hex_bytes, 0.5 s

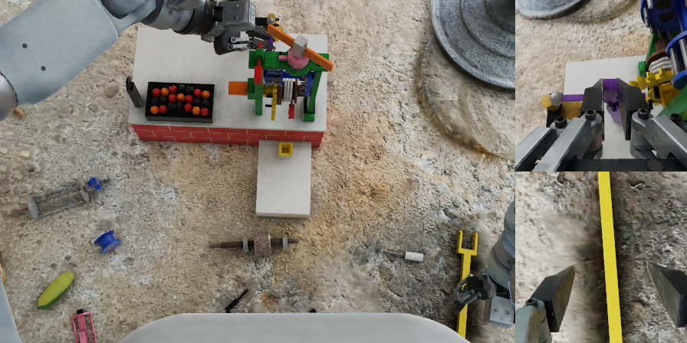R 407 1130 22, -6 91 -42, -98 2 18, 63. L 22 931 485, 73 68 7, -4 14 -99, 12. Camera 1201, 0 97 26, 100 0 0

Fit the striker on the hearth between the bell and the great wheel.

8427D28388148117D35DD800800800800800800FFF
